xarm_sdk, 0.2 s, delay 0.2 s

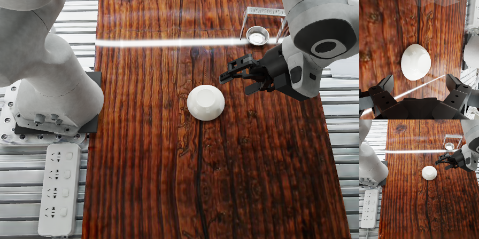R 401 -1 96, -66 0 -76, -76 0 66, 85. Camera 271 -370 800, -1 37 -93, 100 -1 -1
arm.set_servo_cartesian([400.6, -0.8, 96.2, 139.0, 0.0, -90.0])
arm.set_gripper_position(849)

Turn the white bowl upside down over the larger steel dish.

arm.set_servo_cartesian([399.2, -1.0, 97.3, 139.1, 0.0, -90.0])
arm.set_gripper_position(850)
